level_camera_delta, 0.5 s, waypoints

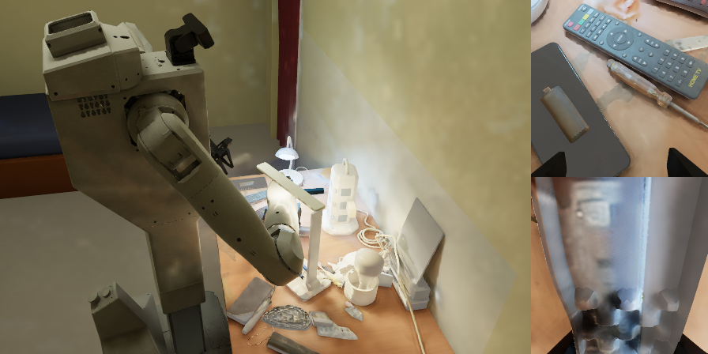R 111 1126 1291, 24 97 -3, 15 0 99, 46. L -154 1031 1566, 64 72 -26, -39 1 -92, 57. Camera 1141, 0 56 83, 100 0 0

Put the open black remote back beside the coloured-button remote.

R503499498500500500488 L500500500500500500501
